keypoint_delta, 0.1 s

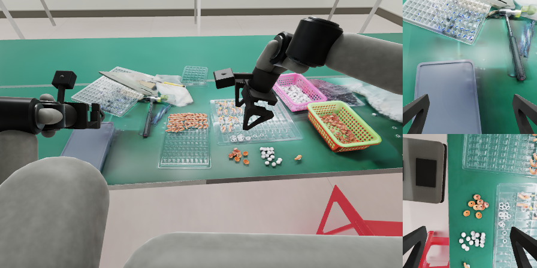R 113 345 394, -26 96 -2, -9 0 100, 89. L -332 394 438, 1 66 75, 100 1 -2, 89. Base. Camera 556, 1 73 68, 100 -1 0

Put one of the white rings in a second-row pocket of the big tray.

R500500500500500500500500500 L500500500496500500505500500 B510501500
